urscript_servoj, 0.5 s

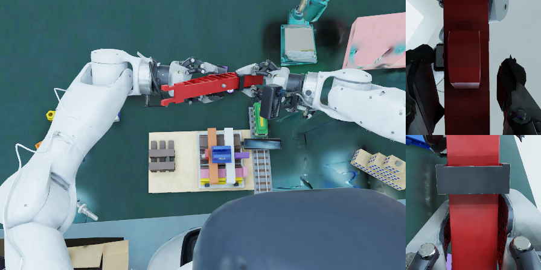R joints 11 -45 -37 -85 -49 -6 -36, 504 -56 289, 31 93 -19, 78 -13 61, 28. L joints 23 -67 -22 -51 -80 37 -70, 481 -11 328, -14 -99 -2, 79 -13 60, 41. Camera 170 52 1050, 26 -2 -97, -7 -100 0
servoj([0.2003, -0.7888, -0.6446, -1.4908, -0.8584, -0.1116, -0.6289]) # right
rq_move(195) # right
servoj([0.3984, -1.1701, -0.3920, -0.8932, -1.3887, 0.6534, -1.2166]) # left
rq_move(168) # left

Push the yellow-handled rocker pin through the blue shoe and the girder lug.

servoj([0.2003, -0.7889, -0.6446, -1.4908, -0.8583, -0.1116, -0.6301]) # right
rq_move(255) # right
servoj([0.3849, -1.1330, -0.3793, -0.8640, -1.3663, 0.6527, -1.2937]) # left
rq_move(167) # left
